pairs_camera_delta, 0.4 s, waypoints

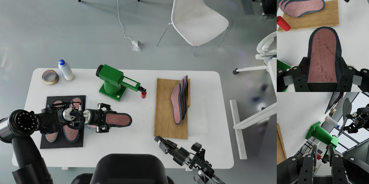R 100 235 1039, -75 -50 44, -48 -7 -88, 25. L -123 138 1051, 67 16 72, -4 98 -19, 68. Camera 1179, 2 -40 -92

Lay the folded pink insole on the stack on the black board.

R: position x=+52 y=-2 z=+40 rotation rx=+5.0 ry=+11.9 rz=+3.2 grip=+1 | L: position x=-70 y=-23 z=+26 rotation rx=-5.4 ry=-10.6 rz=-23.1 grip=-17
